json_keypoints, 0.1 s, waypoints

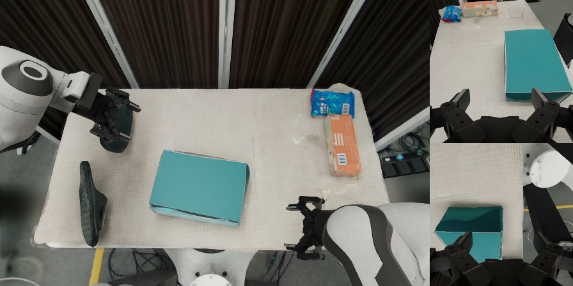R 270 -186 199, 3 54 -84, -100 5 0, 85. L 501 264 247, -4 -73 -68, -100 6 0, 85. Camera 189 -9 903, 39 5 -92, 11 -99 -1
{"right": {"points": [266.3, -251.1, 299.5, 322.1, -188.9, 198.5, 217.2, -183.3, 198.7]}, "left": {"points": [505.8, 351.8, 328.2, 448.2, 267.0, 246.7, 553.0, 260.7, 246.8]}}

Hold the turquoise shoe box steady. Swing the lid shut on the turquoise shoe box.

{"right": {"points": [267.6, -244.9, 299.1, 322.7, -183.2, 197.6, 217.9, -177.8, 198.2]}, "left": {"points": [506.6, 350.9, 329.3, 448.4, 267.0, 247.3, 553.2, 260.3, 246.9]}}
